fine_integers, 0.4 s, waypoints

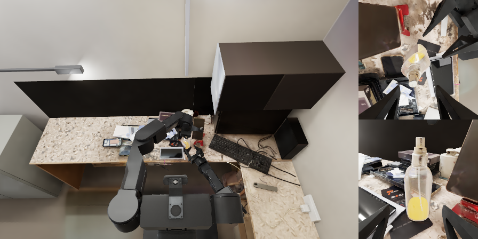R 470 -90 58, 86 52 -1, 52 -86 0, 68. L 521 -64 171, -1 -1 -100, -98 22 1, 47. Camera -135 -27 1310, 57 1 -82, -1 -100 -2
46976,-8987,5811,-19231,-5377,-19130,6784,52117,-6420,17066,19498,-24436,45,4745

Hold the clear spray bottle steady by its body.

47168,-9205,5786,-19216,-5314,-19209,6958,52678,-6113,17198,19797,-24383,-42,4904
